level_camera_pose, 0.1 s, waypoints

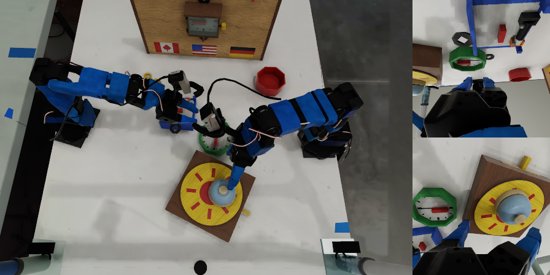R 53 514 150, -30 95 -10, -12 -15 -98, 73. L -31 535 275, 75 66 -4, 9 -5 99, 18. Camera 623, 0 93 37, 100 0 0
R513629288470595490488485402073 L492634319575566496509495599018

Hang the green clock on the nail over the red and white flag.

R514625284466593487515491402073 L505638321569572498511492599018
